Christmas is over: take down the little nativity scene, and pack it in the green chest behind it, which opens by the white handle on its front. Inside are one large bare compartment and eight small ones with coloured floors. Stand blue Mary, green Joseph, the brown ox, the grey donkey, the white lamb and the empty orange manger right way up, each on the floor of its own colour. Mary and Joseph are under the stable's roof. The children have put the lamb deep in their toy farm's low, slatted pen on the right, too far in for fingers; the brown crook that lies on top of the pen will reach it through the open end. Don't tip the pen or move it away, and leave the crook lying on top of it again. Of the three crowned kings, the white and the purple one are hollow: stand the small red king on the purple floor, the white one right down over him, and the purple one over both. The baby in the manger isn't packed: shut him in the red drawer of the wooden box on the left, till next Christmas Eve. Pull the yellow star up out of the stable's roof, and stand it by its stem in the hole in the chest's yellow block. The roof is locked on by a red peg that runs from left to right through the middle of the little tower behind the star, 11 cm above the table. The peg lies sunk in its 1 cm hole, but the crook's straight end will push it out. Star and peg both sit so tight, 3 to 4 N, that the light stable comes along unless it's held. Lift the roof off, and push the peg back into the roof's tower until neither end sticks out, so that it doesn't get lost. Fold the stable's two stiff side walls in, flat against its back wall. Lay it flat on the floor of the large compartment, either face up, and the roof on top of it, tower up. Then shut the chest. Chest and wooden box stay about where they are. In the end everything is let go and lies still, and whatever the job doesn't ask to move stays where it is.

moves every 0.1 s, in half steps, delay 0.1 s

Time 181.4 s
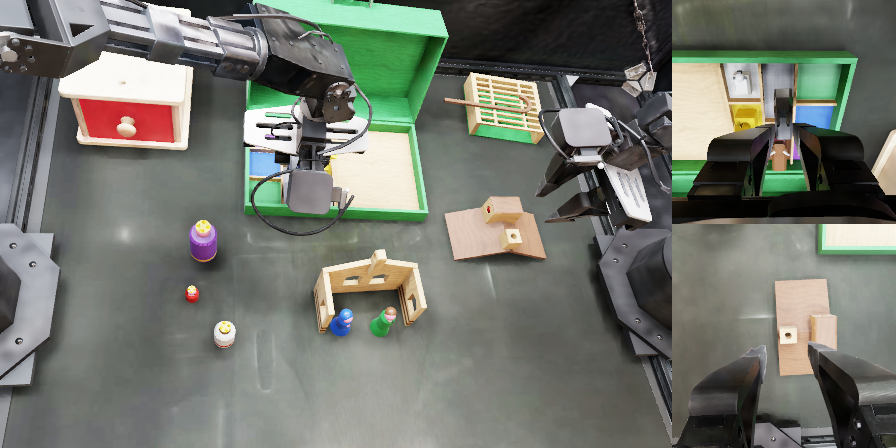C559 R593643338466594495489502599032 L516663362498599516600501507015

L504494502
L502494502
L502496500
hold
L494504495500500502490
L487510493500502504490
L487518493
L489526493
L492530495
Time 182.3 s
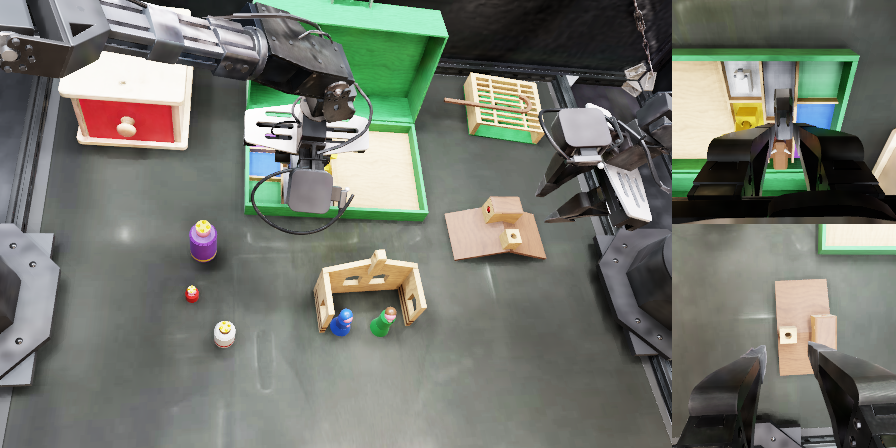C559 R593643338466594495489502599032 L517663362499599516600500506015

L492536495
L489536493
L492532495
L492532497
L490530495
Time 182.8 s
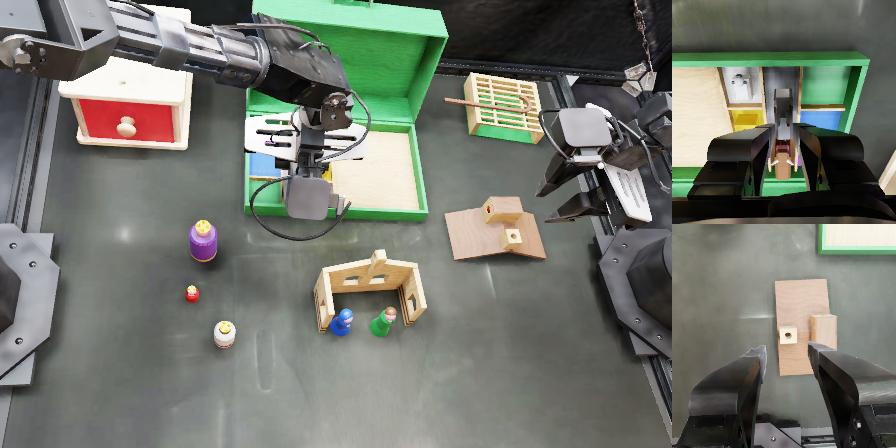C559 R593643338466594495489502599032 L517667362499599517600500505015

L490522495
L488516495
L488514495
L489514493
L492510495500498502490
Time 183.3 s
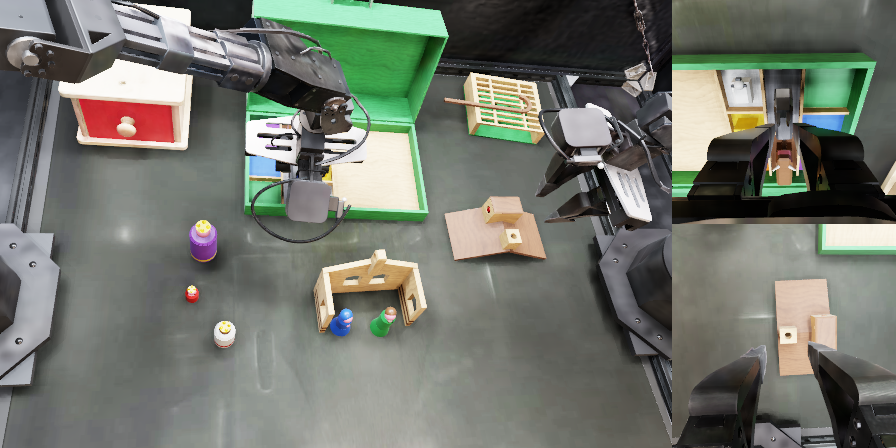C559 R593643338466594495489502599032 L518669362499599517600500505015

L500504500
hold
hold
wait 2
L502500500500500498514
L502500500500500498511
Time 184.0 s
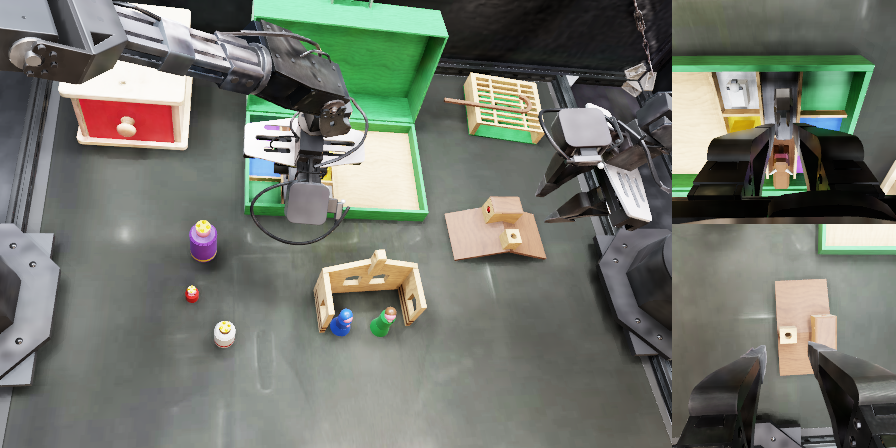C559 R593643338466594495489502599032 L517670362498599516600501506015

L502500500500500498508
hold
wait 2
L499472494
L497446488
L501422484
